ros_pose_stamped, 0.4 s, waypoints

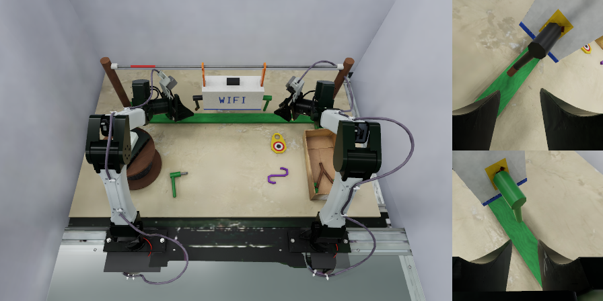R 488 -200 92, 52 77 -36, 83 -56 -1, 33. L 480 156 83, 42 -86 -31, -75 -51 41, 55. Camera -171 11 957, 48 -1 -88, 0 -100 1
right_pose: {position: {x: 0.4879, y: -0.1998, z: 0.0922}, orientation: {x: -0.730, y: -0.386, z: -0.496, w: 0.268}}
right_gripper: {position: 0.0334}
left_pose: {position: {x: 0.4799, y: 0.1563, z: 0.0829}, orientation: {x: 0.763, y: -0.266, z: 0.419, w: 0.415}}
left_gripper: {position: 0.0546}

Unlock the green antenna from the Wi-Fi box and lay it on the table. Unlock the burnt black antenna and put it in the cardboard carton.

right_pose: {position: {x: 0.4872, y: -0.1901, z: 0.1039}, orientation: {x: -0.708, y: -0.404, z: -0.504, w: 0.285}}
right_gripper: {position: 0.0324}
left_pose: {position: {x: 0.4801, y: 0.1566, z: 0.0829}, orientation: {x: 0.763, y: -0.266, z: 0.419, w: 0.414}}
left_gripper: {position: 0.0544}
